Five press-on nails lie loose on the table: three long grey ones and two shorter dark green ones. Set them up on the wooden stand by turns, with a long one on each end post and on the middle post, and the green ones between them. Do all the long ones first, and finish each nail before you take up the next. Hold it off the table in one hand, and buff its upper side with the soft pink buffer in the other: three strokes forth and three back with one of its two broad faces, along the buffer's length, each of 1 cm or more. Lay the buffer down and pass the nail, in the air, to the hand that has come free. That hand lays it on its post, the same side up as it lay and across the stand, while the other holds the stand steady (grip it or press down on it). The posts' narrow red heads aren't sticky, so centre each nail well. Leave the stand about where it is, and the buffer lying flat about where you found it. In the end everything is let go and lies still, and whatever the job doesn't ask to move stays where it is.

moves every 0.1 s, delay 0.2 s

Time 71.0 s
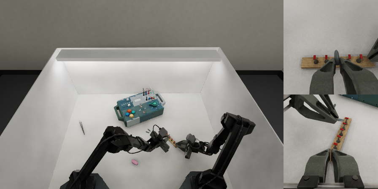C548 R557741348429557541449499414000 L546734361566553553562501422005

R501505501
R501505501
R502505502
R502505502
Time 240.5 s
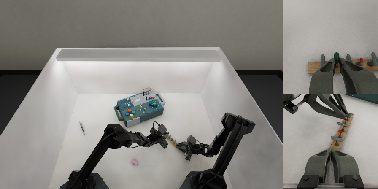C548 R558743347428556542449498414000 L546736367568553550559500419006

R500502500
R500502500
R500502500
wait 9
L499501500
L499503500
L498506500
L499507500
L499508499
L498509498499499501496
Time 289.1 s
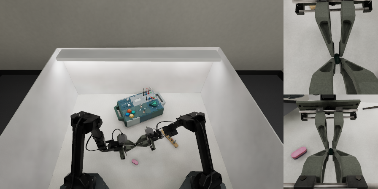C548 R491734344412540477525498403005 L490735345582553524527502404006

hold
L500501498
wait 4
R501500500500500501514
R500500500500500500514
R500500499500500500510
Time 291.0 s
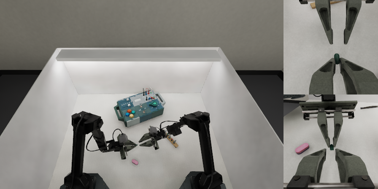C548 R499732345411541480521499402015 L492736345581553526530501404006

R576503499499528493495 L576489515501487498496
R577504498498529493500 L579487516501486498496
R576505495497528494495 L579487517501486498496
R575506495497528494500 L579490517500485498496
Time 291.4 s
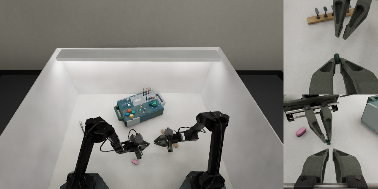C548 R524732347412548508491500400004 L515734348577554535540502408006

R566506494496525495500 L571493514500487498496
R557507493496521496500 L563493513500488498496
R538512493497514497500 L548498513500491498496
R525517494497510498500 L537503511499494498496
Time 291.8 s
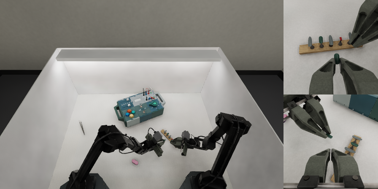C548 R550734349423554535459500409000 L540733353571554547554502416006

R510520493497504500500 L523505511500497497496
R502520493497502501500 L516504509
R500513495 L511499507
R499507497 L509493505
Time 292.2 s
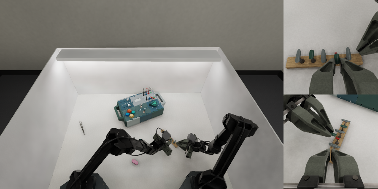C548 R558739348429557542450501414000 L550737356567554550559501419006

R500504499 L508490505
R500503499 L507489505
R499503498 L507489504
R500503499 L507489504
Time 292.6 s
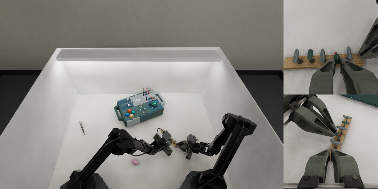C548 R558740347429557542449500414000 L551738356567554550559501419006

L505492504
L504492503
L503494501
L502496501
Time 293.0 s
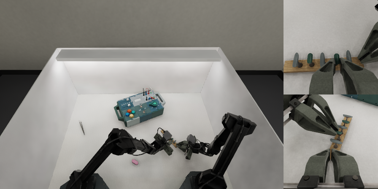C548 R558741347429557542449499414000 L552737357568553551559501419006

L501496502
L500498501
L501496501
L501497501
L500498500
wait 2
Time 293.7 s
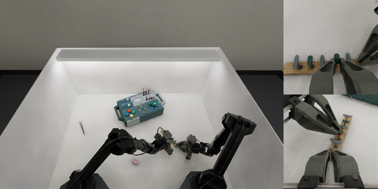C548 R558741347429557542449499414000 L553736357569552551559501419006

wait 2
R501502501
R502504503
R502505503
R501505502
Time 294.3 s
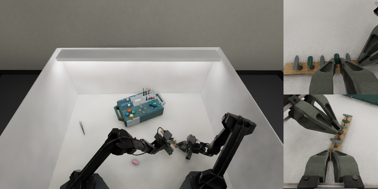C548 R558741347429557541449498414000 L553736357569552551559501419006

R500504501
R500504501
R500504500
R500500500
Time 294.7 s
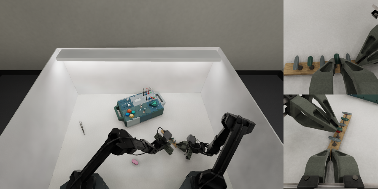C548 R559743348429557541449498414000 L553736357569552551559501419006

hold
hold
hold
R501501501
R501501500
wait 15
L500501501
L499504501
L499505502
L499506502499499500496
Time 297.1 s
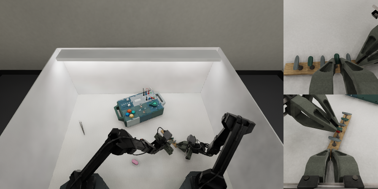C548 R559743348429556542449499414000 L553736357569552551559501419006

L499508502
L500509500
L500509500
L500508500
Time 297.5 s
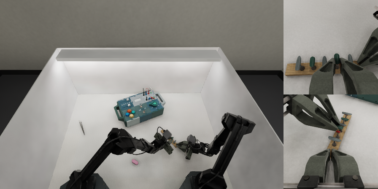C548 R559743348429556542449499414000 L552736358569551551560501420006

L501507500
L500508500
L501504500
L501503500
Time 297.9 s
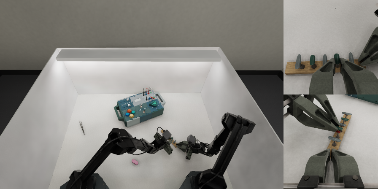C548 R559743348429556542449499414000 L552737358568552551560500420006

hold
hold
hold
hold
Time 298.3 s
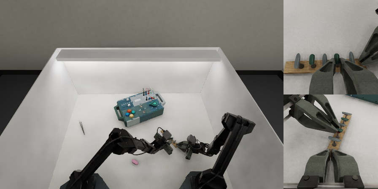C548 R559743348429556542449499414000 L552738358568552551560500420006

hold
L501500498
L502500497
L503499496
L502500496
L502499496
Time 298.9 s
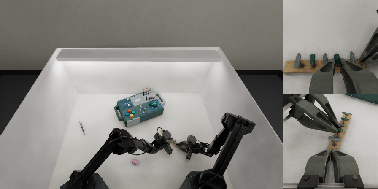C548 R559743348429556542449499414000 L552738358568552552561500421006

L502499497
L503499496
L503499496
L503499496
L501500497
hold
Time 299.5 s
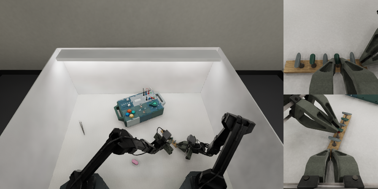C548 R559743348429556542449499414000 L552738358568552552561499421006

hold
hold
hold
L500501500
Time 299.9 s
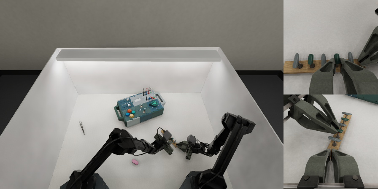C548 R559743348429556542449499414000 L553738358568552551560500420006

L500502500
L500502500
L500504500
L500504500
L500503501
L500503500
L500503501
L499505500
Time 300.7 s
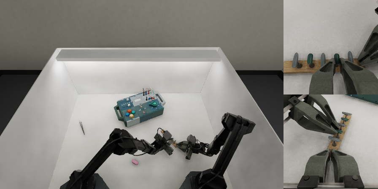C548 R559743348429556542449499414000 L553738358568552551560500420006

L499505500
L500500500
L500500500500500500496
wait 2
L500501500500500500514
L500500500500500500509
L500500501500500500505
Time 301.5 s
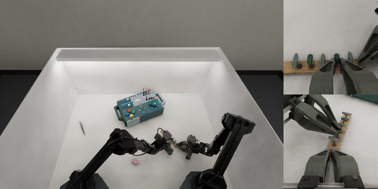C548 R559743348429556542449499414000 L553738358568552552560500420007

hold
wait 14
R501490500 L495493497
R500479500 L489489492
R503464497501500501529 L478473485500500500518
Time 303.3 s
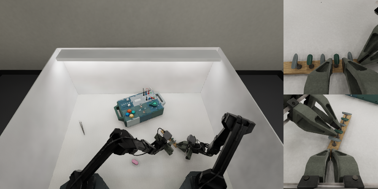C548 R559743348429556542449499414000 L553738358569552551560500420014

R505455493501499501529 L471458479500500499518
R508462490500499501531 L470455477501500499518
R510473489500499501515 L471460477501500499509
R505486490500499501506 L481476485500500500505
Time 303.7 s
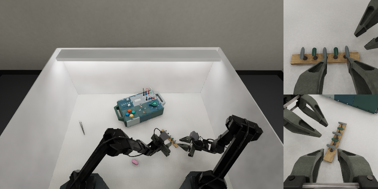C548 R561731348429557542448499415029 L546730353568552551560500420033

R501494494 L490489493
R497498496 L494497497
R497498497 L496498498
R497499497 L497498497
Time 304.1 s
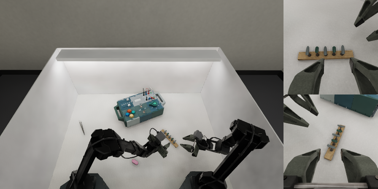C548 R564727347430557542449500414039 L541723349568552552560500420040

R497499497 L498499498
R498499498 L498500498
hold
hold
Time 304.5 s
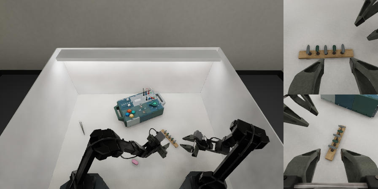C548 R563726346429557542449500414039 L540722348568552552560500420040

hold
hold
hold
hold
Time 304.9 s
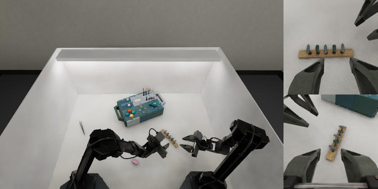C548 R563726346429556542449499414039 L540722348568552552560500420040

hold
hold
hold
hold
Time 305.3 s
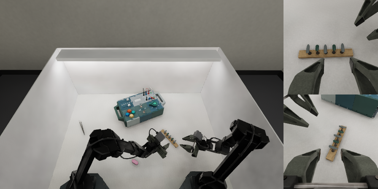C548 R563726346429556542449499414039 L540722348568552552560500420040

hold
hold
hold
hold
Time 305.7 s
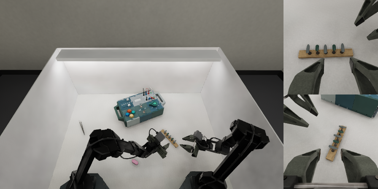C548 R563726346429556542449499414039 L540722348568552552560500420040

done
